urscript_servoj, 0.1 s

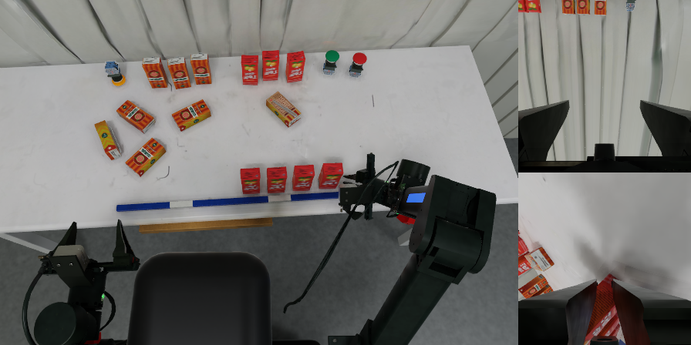R joints -21 126 57 6 -43 -114, 419 -289 31, 55 51 -66, -76 -3 -65, 16. L joints 2 0 0 -1 0 -1, 244 256 253, 100 2 -2, -2 100 -4, 84. Camera 61 -48 927, 39 -1 -92, -2 -100 0
servoj([-0.3596, 2.2053, 0.9865, 0.1071, -0.7420, -1.9980]) # right
rq_move(206) # right
servoj([0.0429, 0.0085, -0.0041, -0.0140, 0.0084, -0.0198]) # left
rq_move(0) # left

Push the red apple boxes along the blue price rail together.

servoj([-0.3477, 2.2217, 1.0067, 0.0905, -0.7430, -1.9912]) # right
rq_move(207) # right
